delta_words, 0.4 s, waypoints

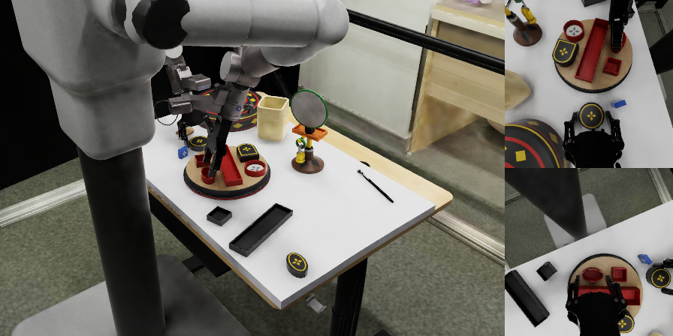R -105 721 1104, -31 94 -12, -26 4 96, 63. L -150 763 1300, 29 85 -44, -83 0 -56, 70. Camera 783, 0 55 83, 100 0 0

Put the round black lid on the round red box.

R right 0 tipaway 0 close 1 L down 1 near 1 tipaway 0 close 41
